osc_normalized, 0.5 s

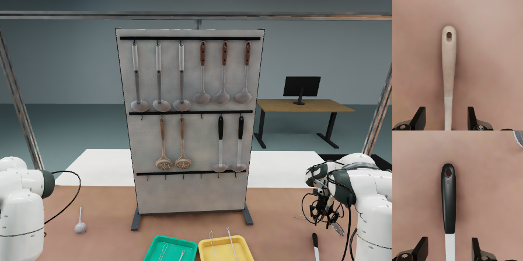R 510 -669 130, -26 9 -96, -42 -91 4, 51. L 345 937 130, -14 -20 -97, 79 -61 2, 49. Camera -394 -2 1057, 92 1 -38, 2 -100 0

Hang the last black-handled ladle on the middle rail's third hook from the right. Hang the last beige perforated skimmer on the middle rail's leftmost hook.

[0.001, 0.001, -0.003, 0.007, 0.004, 0.006, -0.16, -0.001, 0.001, -0.006, 0.000, 0.000, 0.000, -0.10]
